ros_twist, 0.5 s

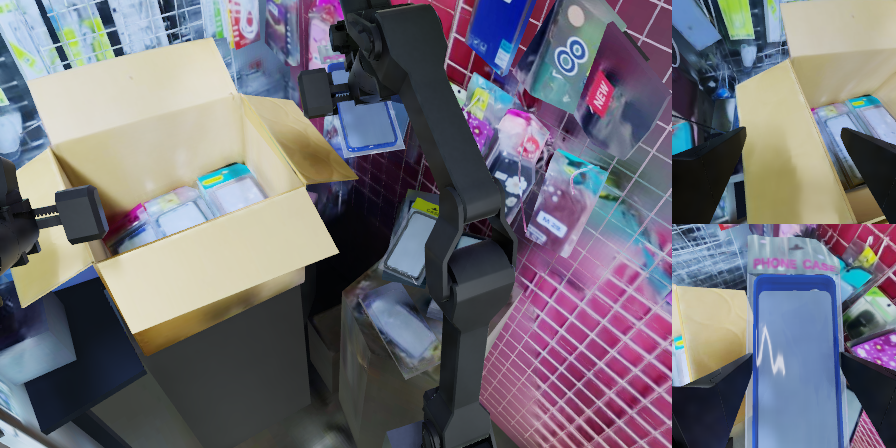R 447 -234 356, 64 -12 -76, -11 -99 6, 74. L 363 229 337, 83 1 -56, 0 -100 -2, 86. Camera -129 -9 795, 61 -20 -77, -30 -95 1

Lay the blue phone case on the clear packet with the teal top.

right_twist: {linear: {x: 0.004, y: 0.371, z: -0.028}, angular: {x: 0.06, y: -0.20, z: 0.52}}
right_gripper: {position: 0.062}
left_twist: {linear: {x: 0.000, y: 0.000, z: 0.000}, angular: {x: 0.00, y: 0.00, z: 0.00}}
left_gripper: {position: 0.086}
